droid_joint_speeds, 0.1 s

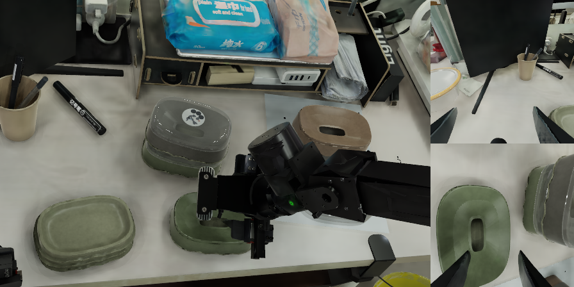R joints 39 95 57 -21 6 -49, 320 -64 66, 44 25 -86, 90 -11 43, 52. L joints 1 2 1 -5 -6 2, 244 328 142, 98 13 -13, 12 -99 -4, 88. Camera -105 192 772, 59 -27 -76, -17 -96 21

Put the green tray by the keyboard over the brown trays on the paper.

[0.00, 0.35, 0.08, 0.25, 0.00, 0.00, 0.42, 0.00, 0.00, 0.00, 0.00, 0.00, 0.00, 0.00]
